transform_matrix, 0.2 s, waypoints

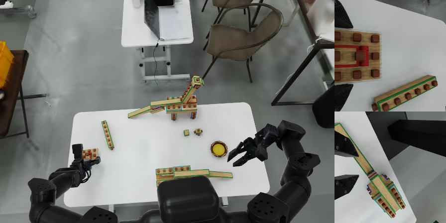R 311 -299 230, -29 62 -73, 57 72 39, 33. L 431 487 56, 50 3 -87, 6 -100 0, 95. Camera 7 38 1464, 45 -2 -89, -7 -100 -1
right matrix: -0.765 0.574 -0.290 0.311 0.304 0.720 0.623 -0.299 0.567 0.389 -0.726 0.230; gripper: 0.033
left matrix: 0.867 0.060 0.495 0.431 0.052 -0.998 0.029 0.487 0.496 0.001 -0.868 0.056; gripper: 0.095

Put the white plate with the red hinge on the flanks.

right matrix: -0.770 0.568 -0.291 0.311 0.303 0.726 0.617 -0.300 0.562 0.387 -0.731 0.230
left matrix: 0.866 0.044 0.499 0.422 0.039 -0.999 0.021 0.461 0.499 0.002 -0.866 0.068; gripper: 0.054
